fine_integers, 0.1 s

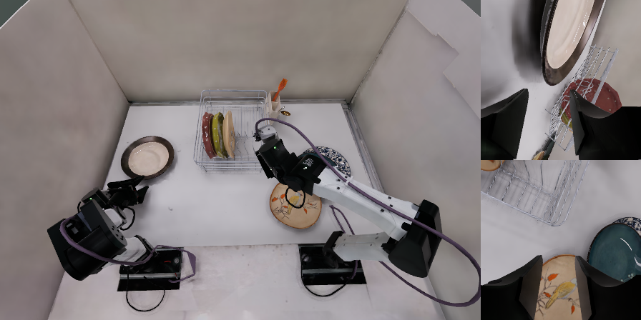R 282 -119 193, 75 10 -65, 36 -89 28, 39. L 280 381 56, 87 -5 -49, 50 7 87, 47. Camera -105 8 852, 52 -2 -86, -3 -100 0
28163,-11868,19273,26807,6864,12611,3862,28008,38099,5637,15281,15915,8363,4712

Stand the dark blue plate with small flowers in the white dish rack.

24678,-17164,14482,25071,8216,9802,3874,28014,38102,5638,15281,15917,8363,4712
